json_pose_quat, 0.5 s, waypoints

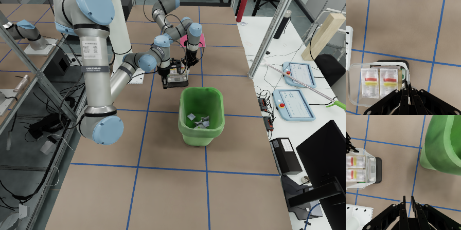R 327 -343 205, 0 0 -100, 14 -99 0, 20. L 478 -80 127, -9 -1 -100, 99 14 -9, 3. Camera 425 -1125 1021, -4 57 -82, 100 5 -1
{"right": {"position": [0.327, -0.343, 0.205], "rotation": [0.000, 0.998, 0.069, -0.001], "gripper": 0.020}, "left": {"position": [0.478, -0.080, 0.127], "rotation": [0.032, -0.655, -0.754, 0.033], "gripper": 0.003}}

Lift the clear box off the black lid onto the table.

{"right": {"rotation": [0.001, 0.998, 0.069, -0.001]}, "left": {"position": [0.479, -0.081, 0.131], "rotation": [0.030, -0.656, -0.754, 0.034], "gripper": 0.000}}
